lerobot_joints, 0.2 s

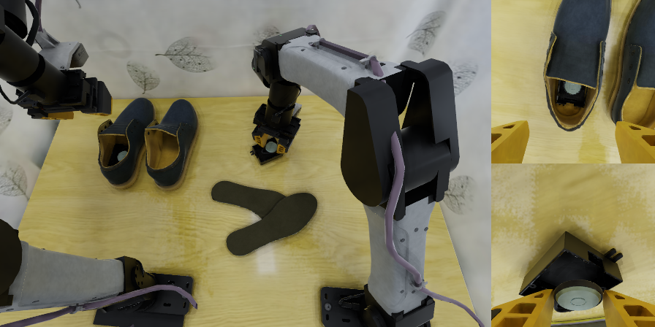R joints 27 131 106 -75 -10 49, 341 -23 37, -23 8 -97, -39 -92 1, 34. L joints 20 94 91 -77 0 10, 309 341 198, 18 6 -98, 17 -98 -3, 60. Camera 54 1 562, 41 6 -91, 7 -100 -4
{"right_j1.pos": 26.8, "right_j2.pos": 130.5, "right_j3.pos": 105.6, "right_j4.pos": -75.2, "right_j5.pos": -10.1, "right_j6.pos": 48.9, "right_grip.pos": 36, "left_j1.pos": 20.0, "left_j2.pos": 93.6, "left_j3.pos": 91.4, "left_j4.pos": -77.2, "left_j5.pos": 0.4, "left_j6.pos": 10.4, "left_grip.pos": 64}

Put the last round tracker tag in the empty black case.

{"right_j1.pos": 26.8, "right_j2.pos": 130.1, "right_j3.pos": 106.3, "right_j4.pos": -75.2, "right_j5.pos": -10.2, "right_j6.pos": 49.4, "right_grip.pos": 48, "left_j1.pos": 18.0, "left_j2.pos": 91.5, "left_j3.pos": 88.6, "left_j4.pos": -77.1, "left_j5.pos": 2.5, "left_j6.pos": 12.4, "left_grip.pos": 79}
